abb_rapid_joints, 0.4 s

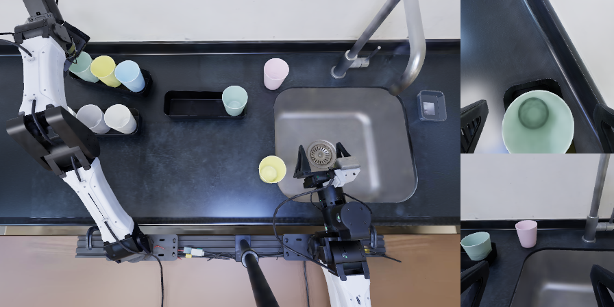R joints 5 0 0 -3 -1 4, 248 -224 168, 99 11 -9, 10 -99 -7, 94. L joints 18 140 134 -51 -18 -39, 554 485 119, 37 46 -81, 87 -48 12, 93. Camera 91 -3 763, 24 0 -97, 0 -100 -1
T_ROB_R: MoveAbsJ [5.4,0.4,0.0,-3.2,-1.3,4.2], vmax, fine, tool0;
T_ROB_R: g_MoveTo 94.4;
T_ROB_L: MoveAbsJ [18.3,139.8,133.5,-51.1,-18.3,-39.4], vmax, fine, tool0;
T_ROB_L: g_MoveTo 93.4;

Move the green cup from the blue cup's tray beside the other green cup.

T_ROB_L: MoveAbsJ [17.8,142.8,130.2,-46.4,-18.5,-39.9], vmax, fine, tool0;
T_ROB_L: g_MoveTo 94.2;
